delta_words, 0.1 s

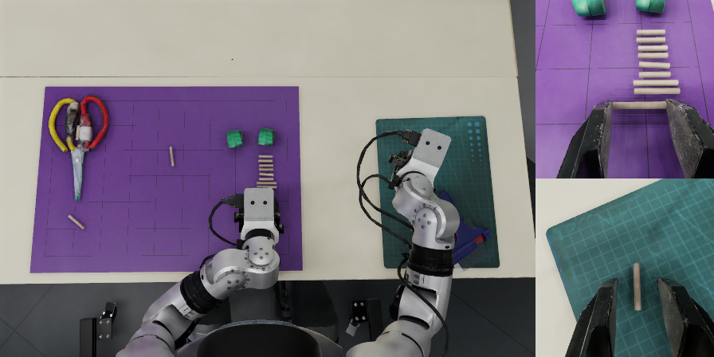R 285 837 192, 24 77 59, 93 0 -38, 26. L -1 838 118, -2 67 74, 100 2 1, 37. Camera 864, 2 98 18, 100 -2 0

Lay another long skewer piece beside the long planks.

R right 0 close 1 L right 13 tipaway 1 tipright 1 close 12
